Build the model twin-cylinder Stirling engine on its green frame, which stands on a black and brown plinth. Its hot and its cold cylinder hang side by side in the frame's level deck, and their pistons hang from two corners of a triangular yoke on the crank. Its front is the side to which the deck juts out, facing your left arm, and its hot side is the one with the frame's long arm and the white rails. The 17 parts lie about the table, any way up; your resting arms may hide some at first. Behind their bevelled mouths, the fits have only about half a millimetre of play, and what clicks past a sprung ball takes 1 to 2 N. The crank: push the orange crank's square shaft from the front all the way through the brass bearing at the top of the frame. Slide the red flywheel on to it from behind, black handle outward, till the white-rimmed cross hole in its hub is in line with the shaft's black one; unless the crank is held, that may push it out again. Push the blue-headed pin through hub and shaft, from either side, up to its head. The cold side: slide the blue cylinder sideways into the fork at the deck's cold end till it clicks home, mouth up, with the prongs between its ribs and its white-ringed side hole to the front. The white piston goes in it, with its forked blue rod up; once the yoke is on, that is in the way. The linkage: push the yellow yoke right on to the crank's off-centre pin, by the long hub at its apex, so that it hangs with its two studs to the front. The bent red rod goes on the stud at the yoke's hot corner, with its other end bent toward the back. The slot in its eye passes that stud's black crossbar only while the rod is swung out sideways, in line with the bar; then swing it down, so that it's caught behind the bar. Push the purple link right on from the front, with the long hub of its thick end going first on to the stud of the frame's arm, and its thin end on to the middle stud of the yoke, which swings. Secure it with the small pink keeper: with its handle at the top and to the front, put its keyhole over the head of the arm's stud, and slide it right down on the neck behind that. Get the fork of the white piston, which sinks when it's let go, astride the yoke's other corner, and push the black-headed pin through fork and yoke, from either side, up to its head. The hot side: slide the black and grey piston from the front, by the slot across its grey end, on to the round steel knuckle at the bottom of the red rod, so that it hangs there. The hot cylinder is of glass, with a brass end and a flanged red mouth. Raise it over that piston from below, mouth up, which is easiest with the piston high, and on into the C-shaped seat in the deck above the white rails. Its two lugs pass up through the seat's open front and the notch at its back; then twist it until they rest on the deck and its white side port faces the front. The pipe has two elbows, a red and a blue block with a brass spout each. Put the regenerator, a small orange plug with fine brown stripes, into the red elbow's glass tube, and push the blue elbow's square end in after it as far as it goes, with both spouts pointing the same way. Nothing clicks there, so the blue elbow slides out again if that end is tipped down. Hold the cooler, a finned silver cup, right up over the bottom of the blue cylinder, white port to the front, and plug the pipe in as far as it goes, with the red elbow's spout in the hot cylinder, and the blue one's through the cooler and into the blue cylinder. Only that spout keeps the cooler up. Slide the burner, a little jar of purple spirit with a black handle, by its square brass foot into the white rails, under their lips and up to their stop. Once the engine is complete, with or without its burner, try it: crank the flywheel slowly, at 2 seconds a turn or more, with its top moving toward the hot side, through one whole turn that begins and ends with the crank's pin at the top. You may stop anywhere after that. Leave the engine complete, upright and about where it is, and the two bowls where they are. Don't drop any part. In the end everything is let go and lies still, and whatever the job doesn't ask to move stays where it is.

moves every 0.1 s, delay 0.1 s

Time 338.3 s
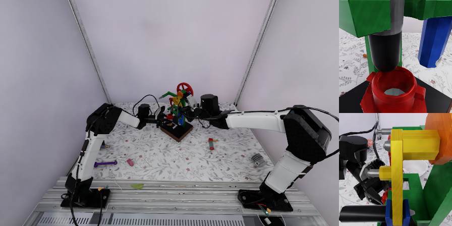C540 R511612389430532564567499574018 L501641400599513502502498400030

L506511501
L505511500
L503507500
L501502500
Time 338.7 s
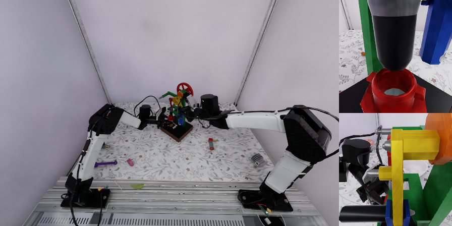C540 R511612389430532564567499574018 L503644400599514501502497400030

hold
L500498501
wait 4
L500496500
L500493500
L500489501501499499490
L500485501
L500482501
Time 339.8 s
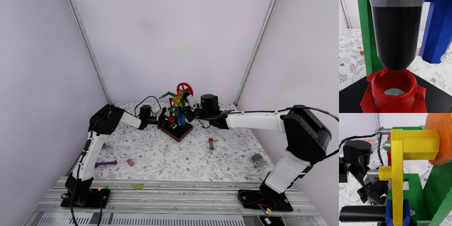C540 R511612389430532564567499574018 L503645400599514501501496400030

L500478501502498499490
L500475501503498498490
L500471501503498498490
L500471501504498498490
